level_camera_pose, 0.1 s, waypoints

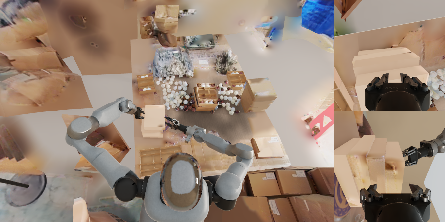R -9 1262 657, -89 0 45, 0 -100 0, 87. L -177 1249 688, 34 91 23, 0 -25 97, 33. Camera 1422, 0 86 51, 100 0 0
R498816414411500545500400500087 L456812422534591523500475597033

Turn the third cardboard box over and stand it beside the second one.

R498815414411501545499400500088 L458812422534591523500475597034
